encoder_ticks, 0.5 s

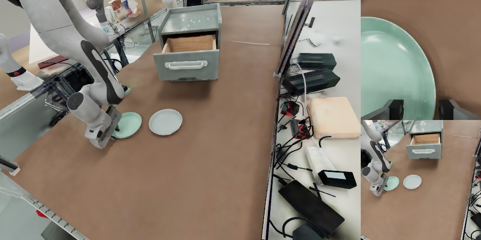R joints -40 22 -4 -148 25 161 -30, 273 -280 35, -2 17 -98, 12 -98 -17, 36. Camera 855 -542 645, -36 56 -75, 90 41 -12
1589,2303,2007,360,2329,3885,1708,36

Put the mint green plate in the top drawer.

1576,2358,2025,395,2344,3905,1696,0
